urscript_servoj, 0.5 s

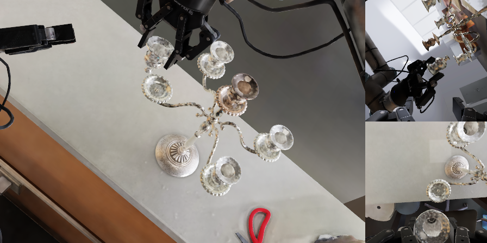R joints 109 -79 79 -78 -83 -133, 435 -99 303, -24 5 -97, -47 -88 7, 51. L joints 41 -55 131 -271 -107 -65, 410 40 302, 39 -88 27, 55 -1 -84, 63. Camera 0 -1 847, 50 -25 -83, 15 -92 36
servoj([1.8949, -1.3793, 1.3713, -1.3542, -1.4423, -2.3224]) # right
rq_move(108) # right
servoj([0.7193, -0.9653, 2.2796, -4.7380, -1.8674, -1.1327]) # left
rq_move(72) # left

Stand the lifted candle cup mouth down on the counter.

servoj([1.8779, -0.9698, 0.8558, -0.6979, -1.1119, -2.5237]) # right
rq_move(224) # right
servoj([0.7197, -0.9653, 2.2787, -4.7380, -1.8675, -1.1327]) # left
rq_move(73) # left
